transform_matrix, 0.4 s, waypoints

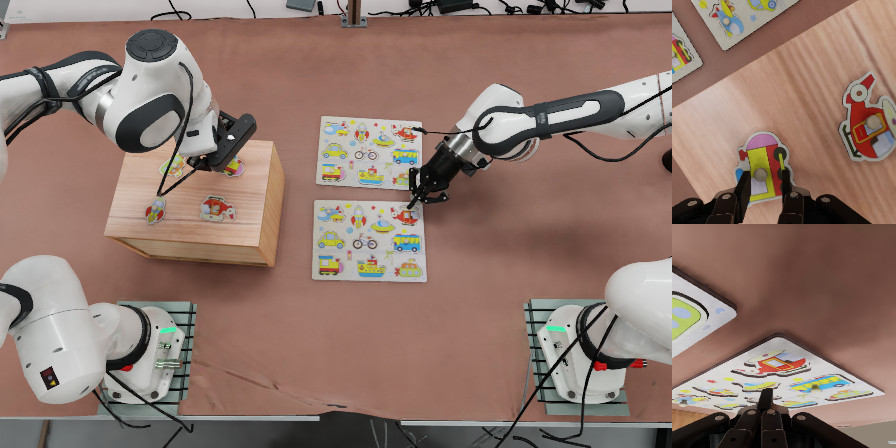R 328 -141 46, -54 55 -64, -72 -70 0, 0. L 368 305 238, -1 -1 -100, -83 56 0, 30. Camera -52 39 1041, 31 2 -95, 0 -100 -2
right matrix: 0.446 -0.716 -0.538 0.328 -0.459 -0.698 0.549 -0.141 -0.769 0.002 -0.640 0.046; gripper: 0.000
left matrix: -0.556 -0.831 -0.006 0.368 -0.831 0.556 -0.008 0.305 0.010 0.001 -1.000 0.238; gripper: 0.030

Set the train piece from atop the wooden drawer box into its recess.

right matrix: 0.452 -0.716 -0.532 0.327 -0.463 -0.698 0.547 -0.143 -0.763 -0.001 -0.647 0.046
left matrix: -0.565 -0.825 0.007 0.369 -0.825 0.565 -0.004 0.302 0.000 -0.008 -1.000 0.239; gripper: 0.029
